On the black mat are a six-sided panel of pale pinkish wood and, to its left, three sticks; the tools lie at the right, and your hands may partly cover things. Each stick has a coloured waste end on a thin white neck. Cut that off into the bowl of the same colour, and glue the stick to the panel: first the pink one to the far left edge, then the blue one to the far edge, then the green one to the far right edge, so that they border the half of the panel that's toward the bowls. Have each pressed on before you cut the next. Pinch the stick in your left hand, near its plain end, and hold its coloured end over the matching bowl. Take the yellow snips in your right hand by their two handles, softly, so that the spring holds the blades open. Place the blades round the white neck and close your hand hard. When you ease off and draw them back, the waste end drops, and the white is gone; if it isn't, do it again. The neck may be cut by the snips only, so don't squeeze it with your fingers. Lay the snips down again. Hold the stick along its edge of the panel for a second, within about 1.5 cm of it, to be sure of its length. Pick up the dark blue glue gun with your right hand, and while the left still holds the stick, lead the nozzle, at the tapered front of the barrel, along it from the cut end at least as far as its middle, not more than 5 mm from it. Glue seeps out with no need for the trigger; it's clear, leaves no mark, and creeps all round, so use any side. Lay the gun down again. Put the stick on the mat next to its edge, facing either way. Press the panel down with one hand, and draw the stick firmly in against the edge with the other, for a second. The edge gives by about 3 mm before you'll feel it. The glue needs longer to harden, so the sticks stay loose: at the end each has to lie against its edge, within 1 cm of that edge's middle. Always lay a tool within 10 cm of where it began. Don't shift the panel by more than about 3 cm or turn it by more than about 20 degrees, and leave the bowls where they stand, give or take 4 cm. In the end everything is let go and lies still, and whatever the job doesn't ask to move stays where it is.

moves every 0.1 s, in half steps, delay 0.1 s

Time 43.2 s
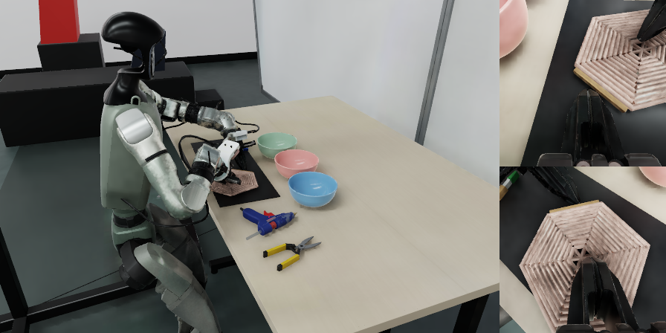C528 R488655513536569562585502448000e465627443 L496657532537561429410504457000e434617567

R491528481486500504500 L480510477493508508500
R492528479486500504500 L480510477493508508500
R492528479486500504500 L480510477493508508500
R492528479486500504500 L480510477493508508500
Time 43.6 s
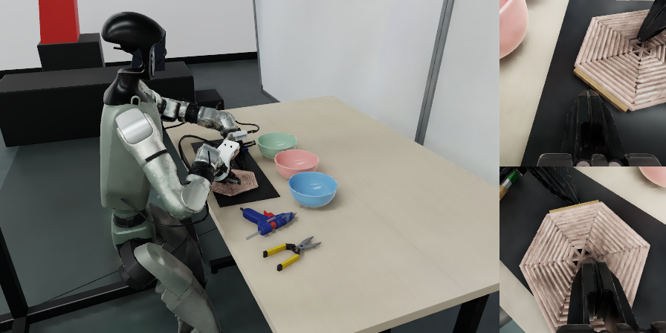C528 R488655513537569562585502448000e465627443 L496657532537560429410504457000e434617567

R492528479486500504500 L480510477493508508500
R492528479486500504500 L480508477493508508500
R492528479486500504500 L481508478493508508500
R492528479486500504500 L481510478493508508500
R492528479486500504500 L480510477493508508500
R492528479486500504500 L480508477494508507500
R492528479486500504500 L481508478494508507500
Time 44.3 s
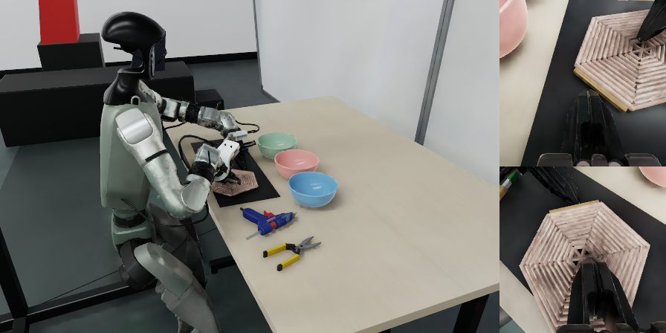C528 R488655513537569562585502448000e465627443 L496657532536561429410504457000e434617567

R492528479486500504500 L487506488494508507500
R492528479486500504500 L494504498494508507500
R492528479486500504500 L500502508494508507500
R492528479486500504500 L506500516494504505500
R494518486486500504500 L506494516
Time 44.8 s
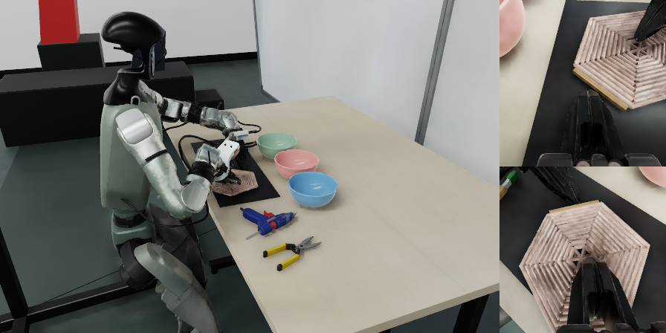C528 R488655513537569562585502448000e465627444 L496657532532560426408500461000e436617566

R498508493486500504500 L504490514
R498500499488498505500 L496476513499492502500
R501494504490500505500 L494464521501482502500
R504486493495502503500 L488460526501468504500
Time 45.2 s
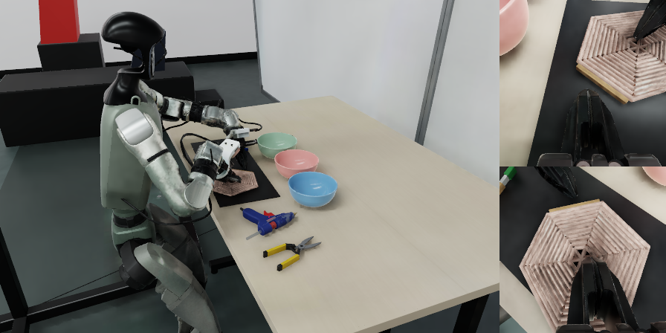C528 R488655513536572559585501448000e466627446 L496656534531560426408499461000e437617566

R509476484498506499500 L484466525500458508500
R523468457501512496500 L483472522500458508514
R526468439501512496500 L486476521500462506506
R532472426502512494500 L488480521501468504500
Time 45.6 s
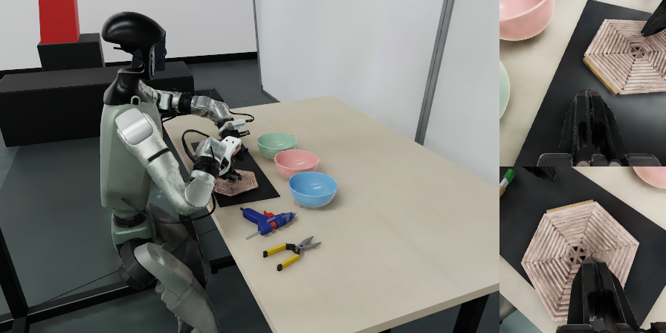C528 R490652509537574557584500445000e467625444 L493651539544563437420497441006e428612571

R529474427504510495514 L487482523501468504500
R528476427506510495509 L484484525501466504505
R533476428506512493506 L482486526501466504505
R536478427506512493513 L484488527501468504506
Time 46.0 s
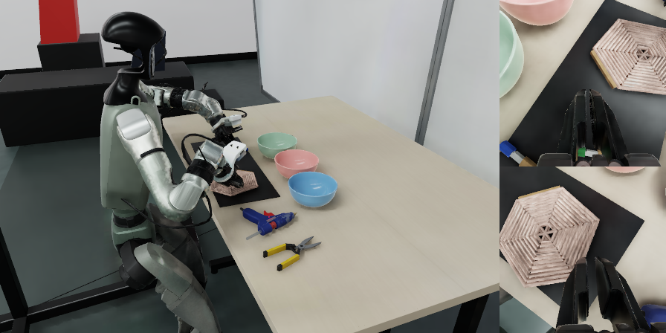C528 R493649495540574555580501440009e462620433 L490649543553566447432495426005e422609573

R538480426507512492513 L484488527503468505500
R539480424505512491508 L484490527503468505500
R541480422505512489517 L481492528503468505500
R542480421505512489516 L481492528503466505500e469494499
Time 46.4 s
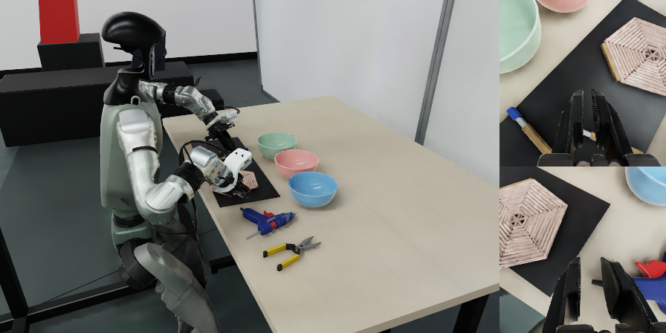C528 R497648482544572554576502435024e454615423 L487647547560568458447494415009e417606574

R544482419503512490509 L481492528503468505500e471496498
R546480420503512488516 L483492528503468503507
R545484417503514490516 L483494530503468503507
R542486414503514490509 L480496532505468506505
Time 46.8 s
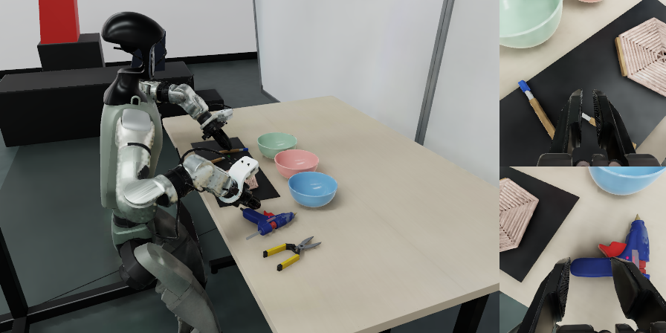C528 R501647471548569553573502431042e447610419 L484647551564570469462494408012e413605574

R542486412501512490517 L481496530505468506505
R541488410501512490516 L479498529505468506500
R540490412498512491509 L479500529503468505500
R538492411498514491516 L479500529505468506500
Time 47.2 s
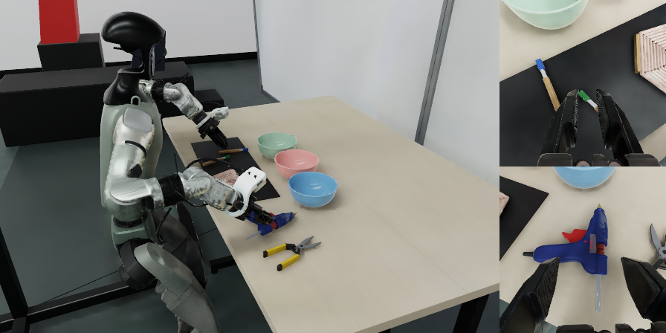C528 R507647456554566552567503426066e441607417 L481647556567573485483495402020e409604573

R534494410500514494516 L481500530505468506500
R531496413500512494509 L480502527503470505500
R523496434499510496500 L484502520503478505500
R520498445499510496500 L489500516501480504507
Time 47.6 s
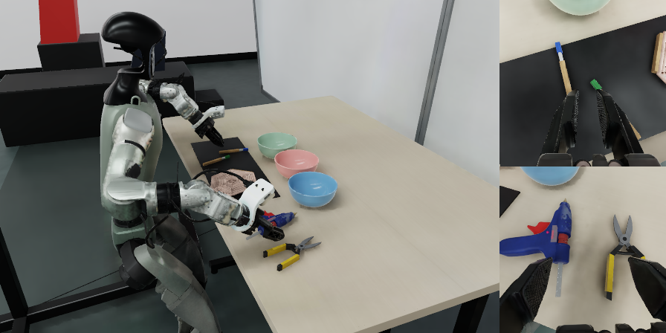C528 R512647443559564549562502422081e441607416 L478648560566575498501497400020e406604573

R520496454499508496500 L490502514501480504507
R520496454499508496500 L487504515501480504500
R514498458499508498500 L488504511501482502500
R511498464499506498500 L488504511501486504500
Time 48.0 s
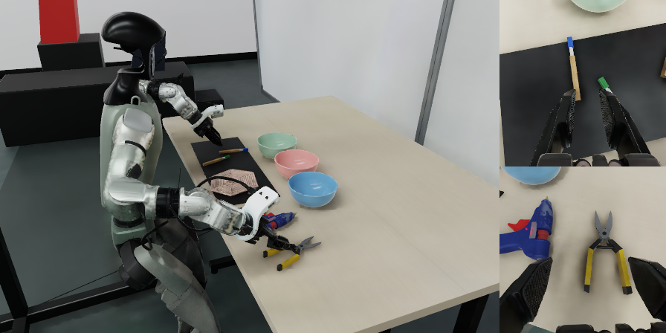C528 R514647436562563547559502419081e441607417 L477648562565576506511498401026e406604573

R509498469499506498500 L491504508501488504500
R509498478 L491504508501492504500e497512497
R508498479 L491506508501490502500e497514497
R509500478499506498500 L488508507501490504500
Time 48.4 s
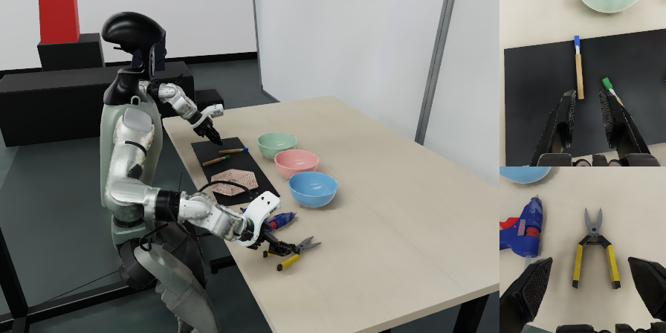C528 R515648433563562546558502418081e442608417 L476647563564576510517498402026e406605573

R507502475499508498500 L489504509503486505500
R507500477499506498500 L490504507501488504500
R507498483 L493506504501492504500
R506496487 L491506502
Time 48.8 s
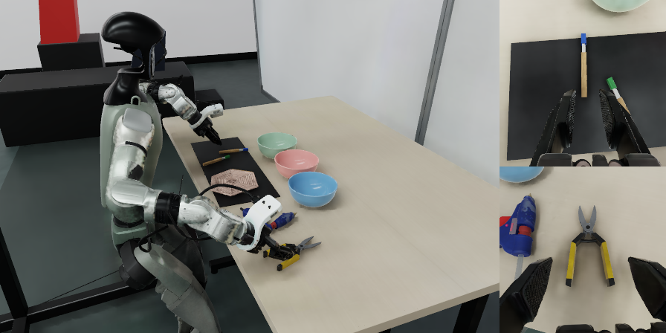C528 R516648431565562545556502417081e442608417 L476647564563576514523499403026e405606572

R503494490 L492506500
R503494490 L492506500
R503494490 L493506502
R503494490 L495506503
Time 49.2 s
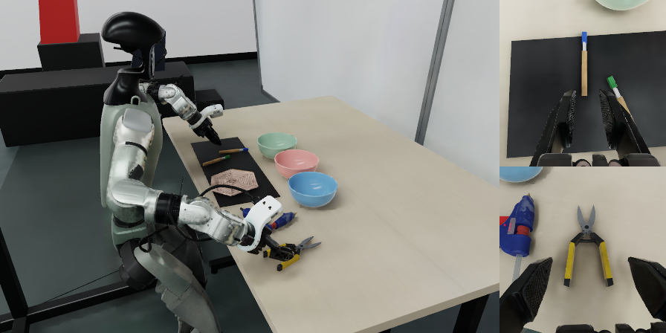C528 R516649431565562545556502417081e442608417 L475648564562577515525499403026e406606572

R503494490 L496504501
R502496492 L498502501
R501498496
hold
